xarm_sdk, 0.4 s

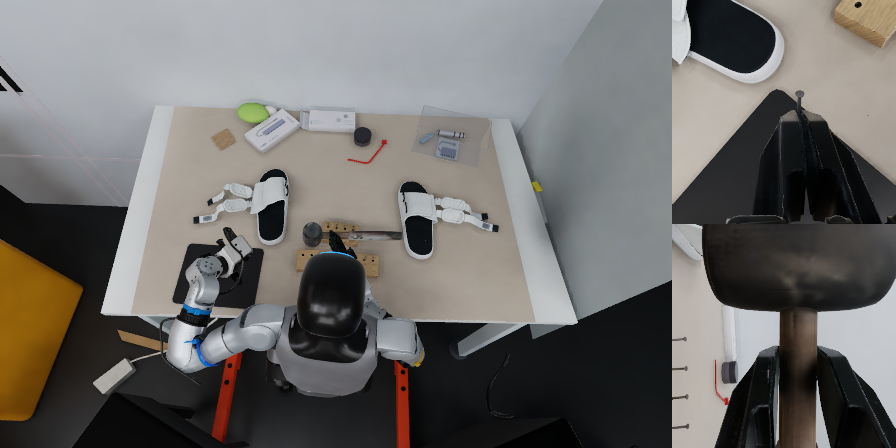R 280 25 135, 84 53 12, -11 -6 99, 20. L 203 244 118, 60 -37 -71, -69 -69 -22, 1. Camera -175 -16 1037, 48 3 -88, 10 -99 2
right.set_servo_cartesian([280.1, 24.7, 135.2, 83.0, 0.4, 122.2])
right.set_gripper_position(204)
left.set_servo_cartesian([202.8, 243.9, 117.7, -162.6, -41.8, -56.7])
left.set_gripper_position(9)

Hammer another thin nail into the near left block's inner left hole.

right.set_servo_cartesian([280.1, 24.9, 135.0, 83.0, 0.4, 122.2])
right.set_gripper_position(0)
left.set_servo_cartesian([237.7, 128.6, 85.4, -166.6, -62.3, -58.1])
left.set_gripper_position(0)
